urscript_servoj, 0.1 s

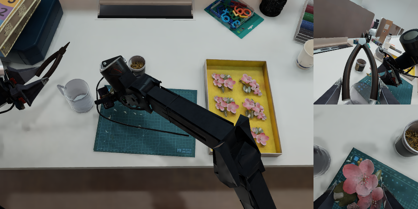R joints 47 129 109 -35 10 19, 412 93 72, 48 30 -83, 44 -90 -7, 59. L joints 23 100 45 58 80 -19, 396 285 191, 55 -83 0, -79 -53 31, 49. Camera -3 -5 851, 43 -2 -90, -1 -100 2
servoj([0.8175, 2.2437, 1.8952, -0.6088, 0.1670, 0.3243]) # right
rq_move(84) # right
servoj([0.3984, 1.7373, 0.7827, 1.0112, 1.3915, -0.3367]) # left
rq_move(114) # left

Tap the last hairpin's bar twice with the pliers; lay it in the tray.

servoj([0.7643, 2.0733, 1.6583, -0.4455, 0.0555, 0.2396]) # right
rq_move(121) # right
rq_move(169) # left
